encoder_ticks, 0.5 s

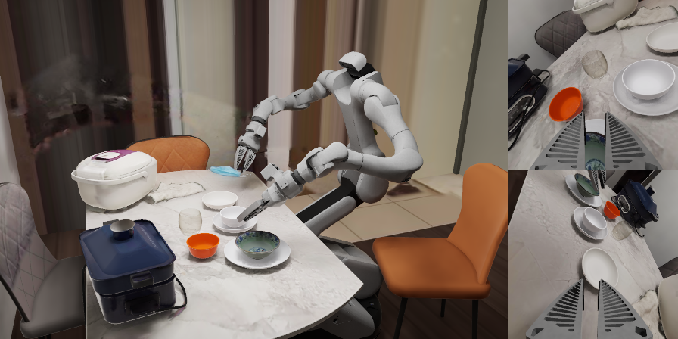R joints -95 -66 11 -143 6 -30 40, 458 -134 123, 54 53 -65, 82 -16 55, 26. L joints 74 55 -9 -113 -8 37 -51, 594 313 110, 64 -38 -67, -72 -60 -35, 34. Camera 1067 1677 817, -33 -88 -34, -94 35 0
971,1295,2171,421,2119,1701,2504,26,2893,2670,1941,764,1959,2467,1464,34

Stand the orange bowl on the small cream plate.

623,1552,2526,364,2063,1817,2564,26,2645,2635,2125,947,1964,2474,1438,36
